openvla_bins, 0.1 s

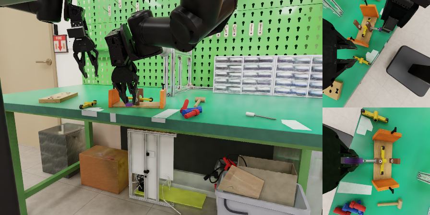R -112 -27 786, 10 83 55, 99 -4 -12, 22. L -274 -129 845, 12 94 33, -97 17 -14, 32. Camera 172, 0 -98 -19

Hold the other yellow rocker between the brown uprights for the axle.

128 128 128 128 128 128 0 123 137 128 133 138 134 76
